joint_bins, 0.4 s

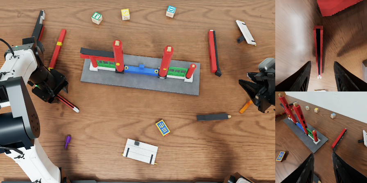R joints -32 74 54 -43 -57 -57, 308 -278 217, 66 56 -50, 65 -76 0, 34. L joints 12 116 75 -59 11 -40, 316 296 25, -13 -21 -97, 81 -58 2, 45. Camera 31 37 885, 33 -1 -94, 1 -100 1

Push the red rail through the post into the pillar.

128 128 128 128 128 128 97 128 128 128 128 128 128 121
